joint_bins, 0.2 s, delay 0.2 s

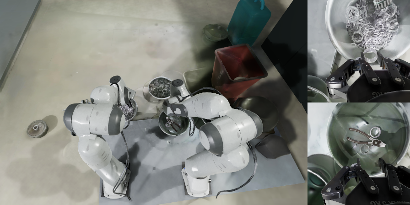R joints 17 -7 1 -152 -5 139 56, 381 -155 118, -7 -8 -99, 54 83 -11, 49. L joints -40 6 32 -145 -20 152 73, 473 192 93, 6 -12 -99, 89 45 0, 36. Camera -157 24 1217, 50 -1 -87, -2 -100 0

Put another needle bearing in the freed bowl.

128 142 130 147 125 118 139 142 125 118 124 121 131 127 124 0
